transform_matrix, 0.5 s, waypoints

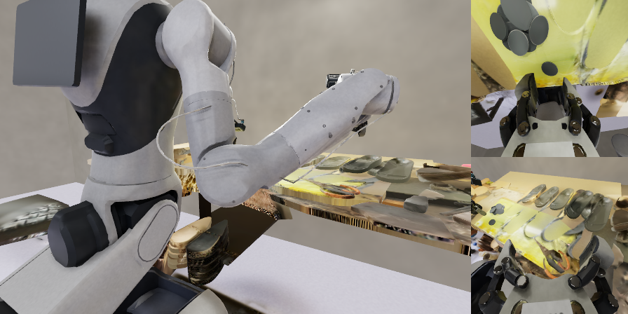R 352 -444 193, 88 37 -30, 37 -93 -5, 126. L 421 -16 73, 16 -10 -98, -13 -99 8, 49. Camera -410 -588 235, 83 54 -17, 54 -84 -1
right matrix: 0.296 0.372 0.880 0.352 0.070 -0.927 0.368 -0.444 0.953 -0.047 -0.301 0.193; gripper: 0.126
left matrix: 0.978 -0.132 0.162 0.421 -0.117 -0.988 -0.101 -0.016 0.173 0.080 -0.982 0.073; gripper: 0.049

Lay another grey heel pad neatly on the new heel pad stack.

left matrix: 0.912 0.199 0.360 0.481 0.248 -0.964 -0.095 0.033 0.328 0.176 -0.928 0.083; gripper: 0.048
